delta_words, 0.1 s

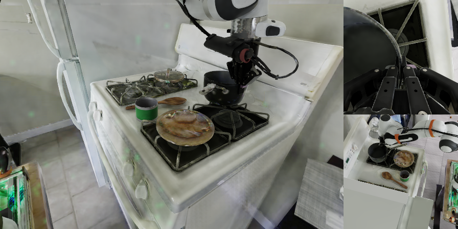R 237 223 522, 16 98 7, 35 1 -94, 6. Camera 354, 2 53 84, 100 -4 0

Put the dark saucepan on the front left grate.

R left 72 up 31 away 49 ccw 17 close 6
